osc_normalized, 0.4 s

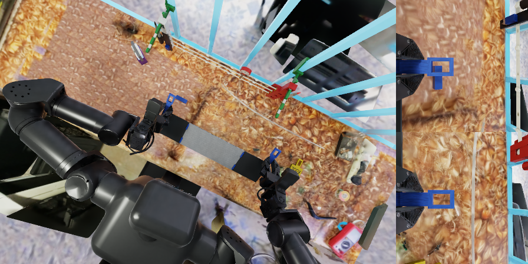R 339 -335 109, 57 4 -82, 7 -100 0, 22. L 304 201 112, 57 4 -82, 6 -100 -1, 22. Camera 295 32 996, -1 -1 -100, 52 -86 0

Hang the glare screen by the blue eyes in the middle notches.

[0.290, 0.249, 0.242, 0.043, -0.440, -0.005, 1.00, 0.282, 0.250, 0.251, 0.038, -0.444, 0.007, 1.00]
